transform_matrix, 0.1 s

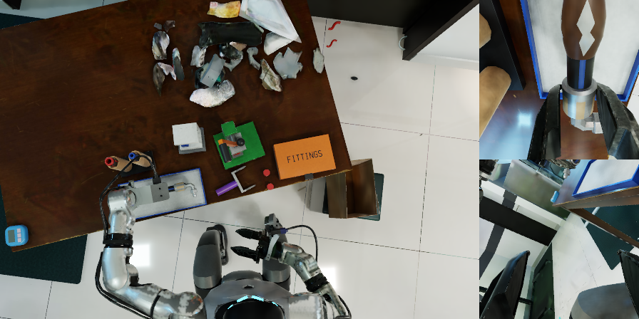R 138 18 73, 31 95 -3, 46 -17 -87, 77. L 282 314 66, 8 5 -100, -99 -15 -8, 26. Camera 261 5 1189, 10 -1 -99, -5 -100 0
right matrix: 0.832 0.463 0.306 0.138 -0.253 -0.175 0.952 0.018 0.494 -0.869 -0.029 0.073; gripper: 0.077
left matrix: 0.150 -0.986 0.076 0.282 -0.988 -0.147 0.049 0.314 -0.037 -0.083 -0.996 0.066; gripper: 0.026

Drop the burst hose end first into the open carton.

right matrix: 0.830 0.465 0.308 0.139 -0.261 -0.164 0.951 0.018 0.493 -0.870 -0.015 0.076
left matrix: 0.150 -0.986 0.075 0.282 -0.988 -0.147 0.049 0.314 -0.037 -0.081 -0.996 0.066; gripper: 0.000
